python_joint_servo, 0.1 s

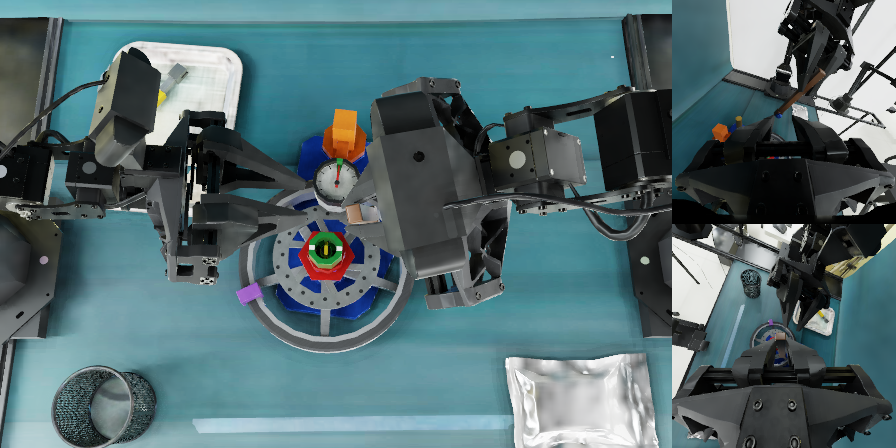R joints 7 -8 3 -7 52 -10, -28 -9 336, 4 69 -72, 95 20 25, 13. L joints 0 -22 44 -1 -11 -18, 1 45 296, 0 -98 -20, -95 -7 31, 30. Camera -163 5 775, 28 1 -96, 0 -100 -1
right.servo_j([0.119, -0.139, 0.047, -0.130, 0.907, -0.168])
right.gripper.move(0.013)
left.servo_j([-0.004, -0.381, 0.776, -0.020, -0.192, -0.311])
left.gripper.move(0.030)

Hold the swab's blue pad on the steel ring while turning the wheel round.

right.servo_j([0.264, -0.017, 0.009, -0.292, 1.070, -0.370])
right.gripper.move(0.000)
left.servo_j([0.004, -0.341, 0.644, -0.052, 0.147, -0.625])
left.gripper.move(0.031)
